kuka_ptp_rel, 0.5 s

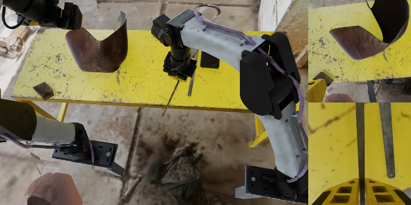R joints 50 131 113 -71 0 63, 291 31 52, 0 1 -100, -24 -97 -1, 6. L joints 12 78 97 -84 5 11, 275 355 294, 44 1 -90, 0 -100 -1, 94. Camera -108 -14 699, 41 16 -90, 18 -98 -9

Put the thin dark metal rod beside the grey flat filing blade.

R: PTP_REL {A1 1.16, A2 2.35, A3 -1.24, A4 3.38, A5 -0.10, A6 -2.94}
R: GRIP(0.0)
